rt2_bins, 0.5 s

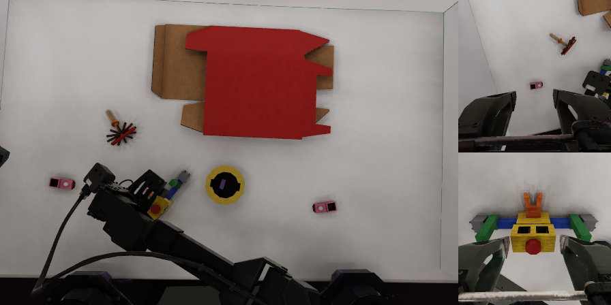R 229 160 86, -13 -16 -98, 78 -62 0, 64. L 340 390 291, 13 -4 -99, -26 -96 1, 52. Camera 298 -4 854, 7 -1 -100, -1 -100 1

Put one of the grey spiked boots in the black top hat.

0 127 127 119 128 128 128 1 128 128 128 128 128 128 51
